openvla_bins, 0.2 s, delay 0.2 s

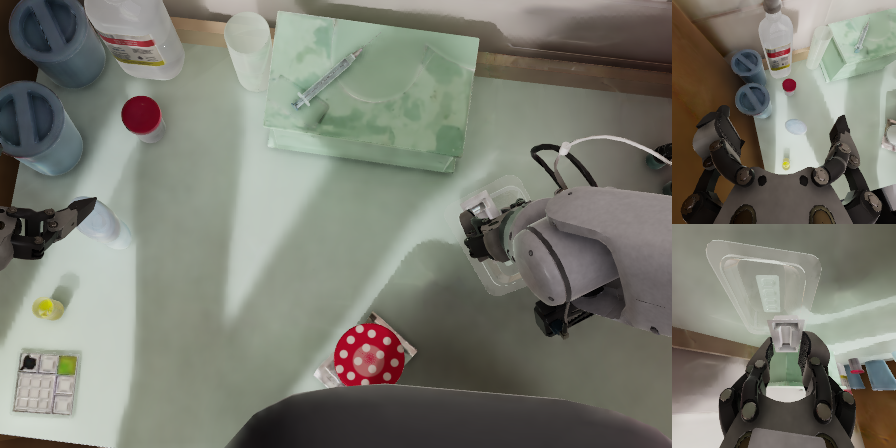R 181 1 980, -14 -8 99, -88 46 -9, 36. L -301 -49 830, 29 -63 72, 93 37 -4, 121. Camera 1040, 0 -19 -98

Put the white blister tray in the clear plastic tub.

134 131 139 128 128 128 64 128 128 128 128 128 128 255
